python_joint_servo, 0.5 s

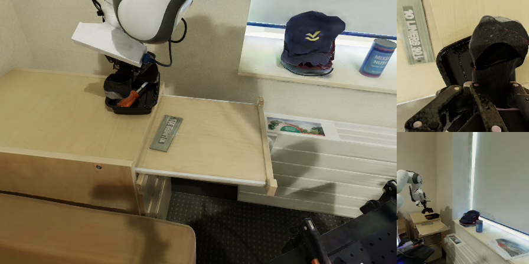R joints 16 41 12 -95 -31 149 87, 682 323 141, 32 1 -95, 61 77 21, 25. Camera 72 422 483, 66 -34 -67, -41 -91 5
arm.servo_j([0.280, 0.720, 0.202, -1.651, -0.538, 2.609, 1.514])
arm.gripper.move(0.025)

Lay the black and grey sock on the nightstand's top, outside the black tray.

arm.servo_j([0.304, 0.900, 0.299, -1.386, -0.580, 2.587, 1.195])
arm.gripper.move(0.000)
